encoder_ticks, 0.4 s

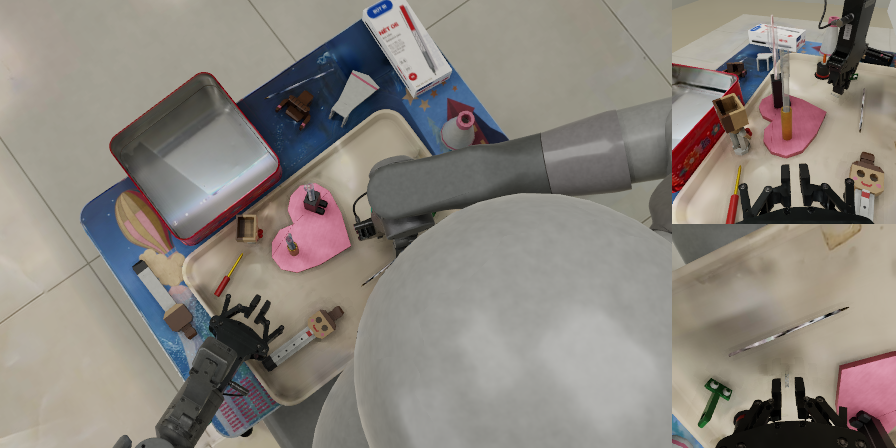R joints 16 29 -72 -92 -66 -8 70, 215 -93 32, 1 0 -100, 33 94 0, 12. L joints -9 45 81 -61 -31 -47 -14, 227 120 67, 38 -86 -35, -91 -41 0, 9. Camera 107 74 1241, 13 -9 -99, -59 -81 0
2234,2379,1234,1004,1296,1960,2845,12,1942,2558,2970,1348,1692,1515,1892,9

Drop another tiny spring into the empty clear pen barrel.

2238,2369,1223,1035,1291,1960,2824,12,1942,2558,2970,1348,1692,1515,1892,8
